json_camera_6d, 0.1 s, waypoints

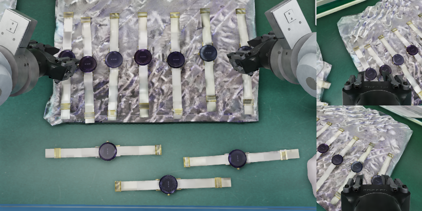R 156 -108 846, -24 -19 95, 84 -52 11, 46. L -175 -95 847, 23 -20 95, 88 47 -11, 44. Camera 855, -1 -23 -97
{"right": {"position": [0.156, -0.108, 0.846], "rotation": [-0.478, -0.830, -0.286, 0.844, -0.525, 0.113], "gripper": 0.046}, "left": {"position": [-0.175, -0.095, 0.847], "rotation": [0.422, -0.861, -0.284, 0.878, 0.466, -0.108], "gripper": 0.044}}

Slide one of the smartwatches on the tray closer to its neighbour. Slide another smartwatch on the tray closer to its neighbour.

{"right": {"position": [0.116, -0.107, 0.847], "rotation": [-0.487, -0.825, -0.287, 0.838, -0.534, 0.112], "gripper": 0.048}, "left": {"position": [-0.151, -0.086, 0.845], "rotation": [0.440, -0.853, -0.282, 0.868, 0.484, -0.112], "gripper": 0.045}}
